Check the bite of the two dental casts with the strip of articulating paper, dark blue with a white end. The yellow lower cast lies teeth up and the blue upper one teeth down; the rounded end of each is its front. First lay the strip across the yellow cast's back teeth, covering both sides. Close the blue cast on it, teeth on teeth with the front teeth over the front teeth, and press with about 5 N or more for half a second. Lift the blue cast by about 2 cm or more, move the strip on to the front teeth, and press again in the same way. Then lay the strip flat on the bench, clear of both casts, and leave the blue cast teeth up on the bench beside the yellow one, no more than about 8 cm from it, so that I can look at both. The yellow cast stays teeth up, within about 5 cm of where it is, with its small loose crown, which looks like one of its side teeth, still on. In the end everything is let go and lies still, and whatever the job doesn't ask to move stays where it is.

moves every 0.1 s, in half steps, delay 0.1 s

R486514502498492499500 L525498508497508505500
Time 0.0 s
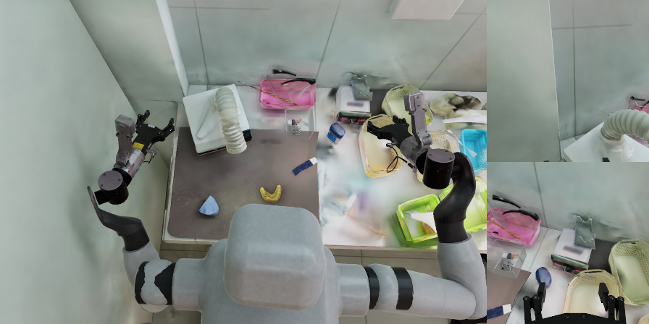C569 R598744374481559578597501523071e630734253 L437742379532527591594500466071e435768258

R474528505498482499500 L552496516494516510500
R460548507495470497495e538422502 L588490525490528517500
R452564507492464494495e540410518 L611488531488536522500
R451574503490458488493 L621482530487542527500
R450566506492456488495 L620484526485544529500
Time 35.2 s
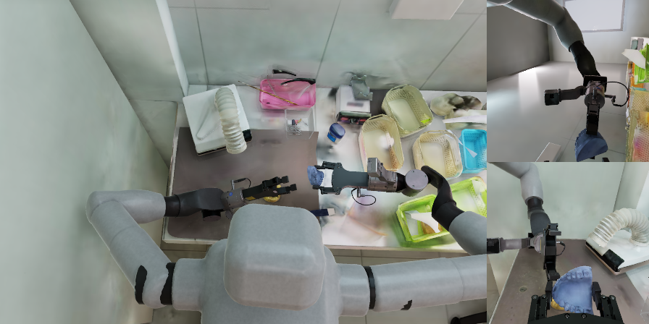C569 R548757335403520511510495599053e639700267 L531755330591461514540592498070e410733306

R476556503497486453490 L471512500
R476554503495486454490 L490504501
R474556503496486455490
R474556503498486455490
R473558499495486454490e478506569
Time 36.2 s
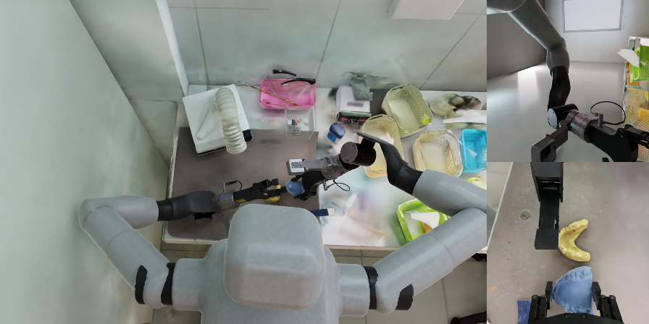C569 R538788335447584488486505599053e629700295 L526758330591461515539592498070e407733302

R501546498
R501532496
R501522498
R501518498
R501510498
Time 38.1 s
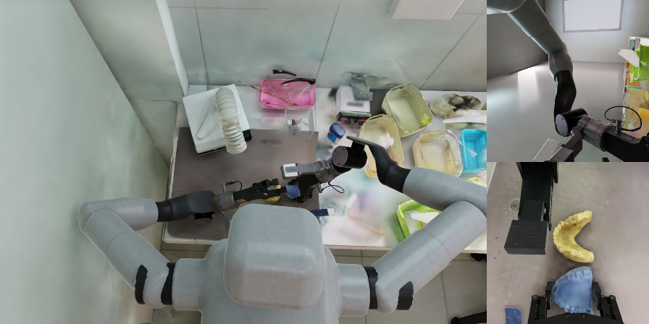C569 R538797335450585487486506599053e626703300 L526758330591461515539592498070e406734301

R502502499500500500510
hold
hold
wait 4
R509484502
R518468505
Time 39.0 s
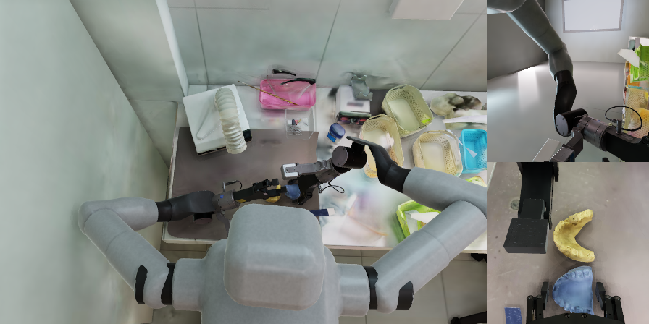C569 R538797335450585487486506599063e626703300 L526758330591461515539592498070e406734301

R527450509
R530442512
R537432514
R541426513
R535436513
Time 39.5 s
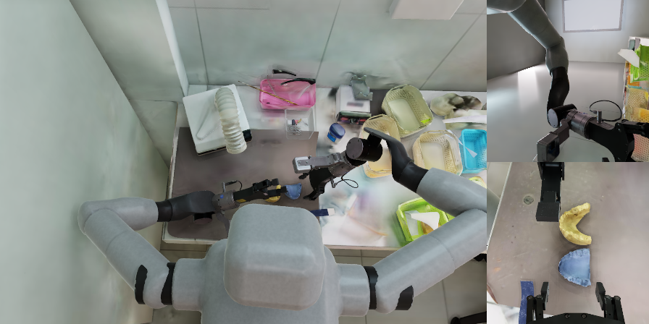C569 R545786336450585486485508599063e630698293 L526758330591461515539592498070e406734301

R526450511
R512472507
R504488505
R498496501
R498496501
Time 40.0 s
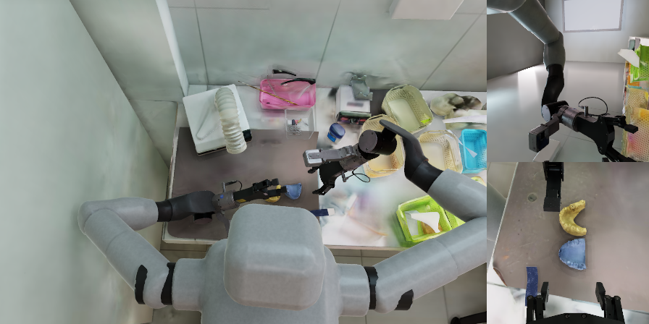C569 R551777338450586487486507599063e633695288 L526758330591461515539592498070e406734301

R498496501
R498496501
R498496501
R498496501
hold
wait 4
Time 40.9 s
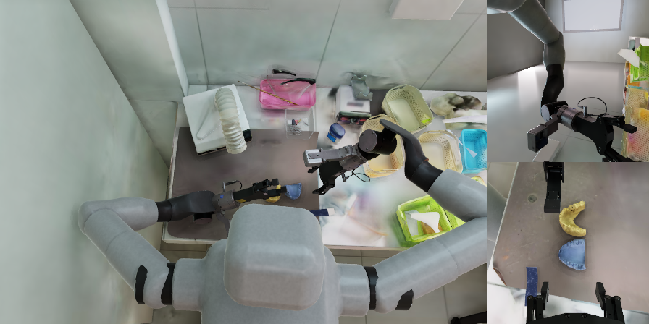C569 R551777338450586487486506599063e633695288 L526758330591461515539592498070e406734301

hold
hold
hold
hold
hold
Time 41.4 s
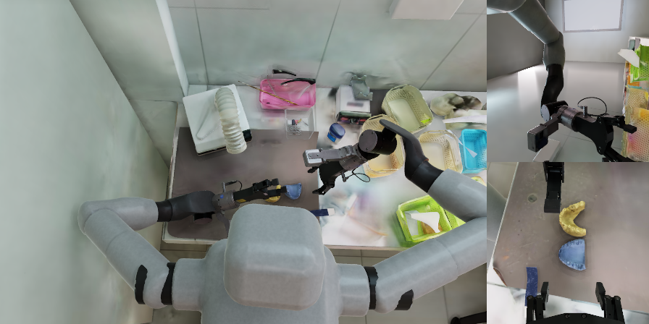C569 R551776338450586487486506599063e633695288 L526758330591461515539592498070e406734301

hold
hold
hold
hold
hold
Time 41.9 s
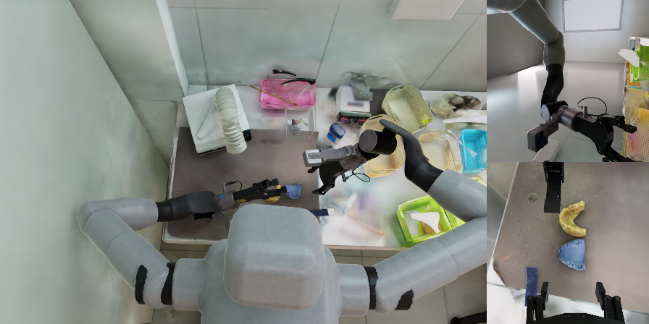C569 R551776338450586487486506599063e633695288 L526758330591461515539592498070e406734301

done
